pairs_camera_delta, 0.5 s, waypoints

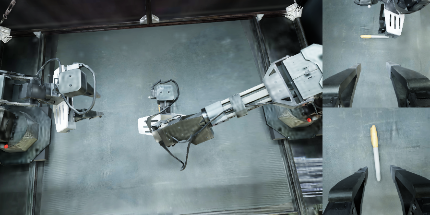R 9 44 802, -3 -11 99, 100 -3 3, 36. L -165 -7 641, 68 12 72, 17 93 -32, 42. Camera 863, -1 -33 -94

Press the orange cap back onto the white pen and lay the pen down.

R: position x=-1 y=-2 z=-6 rotation rx=-0.4 ry=-0.6 rz=-0.2 grip=+1 | L: position x=+0 y=+1 z=+0 rotation rx=+0.2 ry=+0.1 rz=+0.4 grip=+1
